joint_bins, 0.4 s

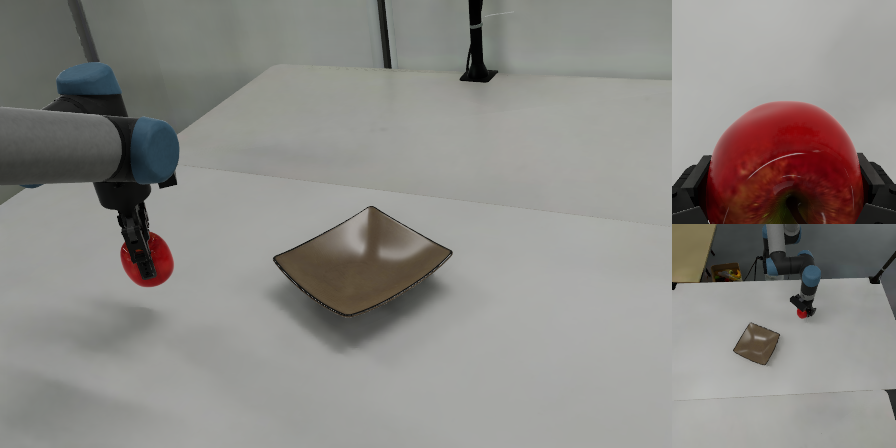R joints -168 -67 96 -119 -90 53, 567 263 123, -1 1 -100, -65 -76 0, 66. Camera 33 -598 735, 63 56 -53, 58 -80 -15

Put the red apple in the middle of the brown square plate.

128 128 128 128 128 128 78
